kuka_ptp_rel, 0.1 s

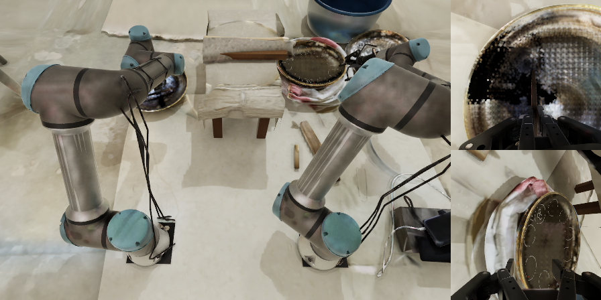R joints 52 -63 93 -129 -52 16, 706 -478 154, 47 41 -78, 61 49 63, 64. L joints 84 -56 87 -121 -90 62, 680 363 50, 0 0 -100, 93 38 0, 10. Camera -175 19 986, 50 2 -87, 2 -100 -1

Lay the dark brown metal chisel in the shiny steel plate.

R: GRIP(64.8)
L: GRIP(27.6)
